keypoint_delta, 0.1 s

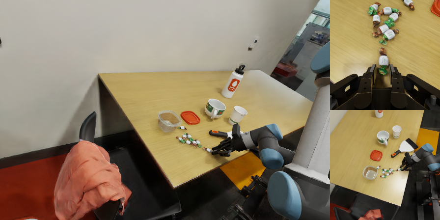R 457 633 682, -54 82 21, 38 1 92, 25. Camera 661, 17 56 81, 96 -29 0

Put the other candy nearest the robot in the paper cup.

R499501501503501505499501497
